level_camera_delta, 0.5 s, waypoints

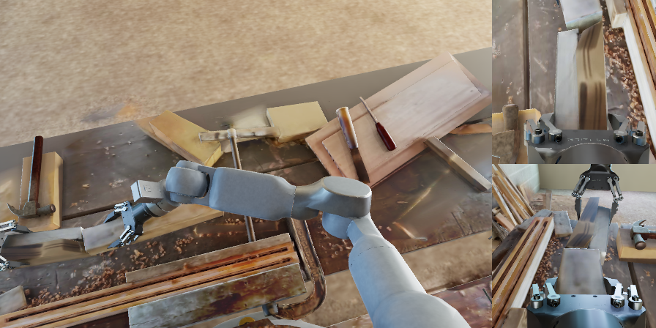R -366 844 235, -78 56 -27, -34 -2 94, 67. L -571 859 203, 38 92 7, 11 3 -99, 79. Camera 965, 0 88 47, 100 0 0

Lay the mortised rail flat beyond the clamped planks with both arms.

R478547490500500500459 L478546491500499500460
